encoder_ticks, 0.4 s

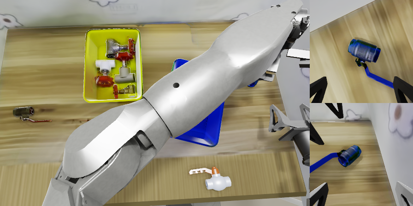R joints 32 -5 -4 125 -5 -27 -1, 439 -261 107, 92 -2 -39, -2 -100 1, 89. L joints 49 9 -65 -76 -23 31 72, 579 -193 116, 3 -38 -93, -92 35 -17, 89. Camera 342 171 605, 24 -6 -97, -4 -100 5
2407,1995,2005,3472,1987,1745,2040,89,2611,2150,1310,1183,1787,2405,2865,89

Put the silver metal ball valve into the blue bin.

2407,1995,2005,3472,1987,1745,2040,89,2663,2085,1259,1295,1780,2318,2918,89
